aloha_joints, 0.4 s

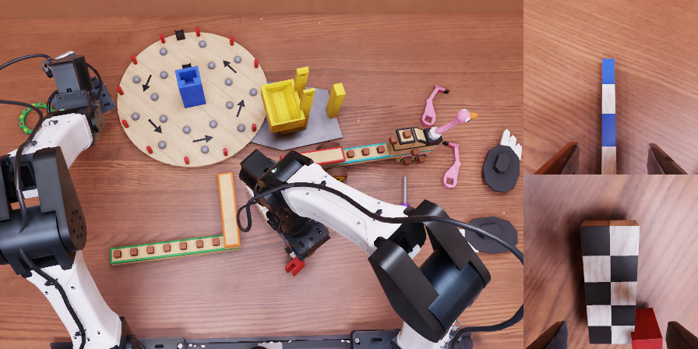R joints 43 109 70 -65 -1 96, 201 -66 49, -20 -16 -97, -78 -57 25, 52. L joints 10 124 76 1 -12 -12, 525 376 50, 63 31 -71, 45 -89 0, 36. Camera 48 24 895, 32 -2 -95, -3 -100 1
[0.171, 2.161, 1.327, 0.015, -0.206, -0.211, 0.40, 0.744, 1.905, 1.217, -1.135, -0.019, 1.671, 0.57]

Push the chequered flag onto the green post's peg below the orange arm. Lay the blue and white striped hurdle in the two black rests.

[0.181, 2.231, 1.383, 0.020, -0.223, -0.224, 0.40, 0.744, 1.905, 1.217, -1.135, -0.019, 1.671, 0.59]
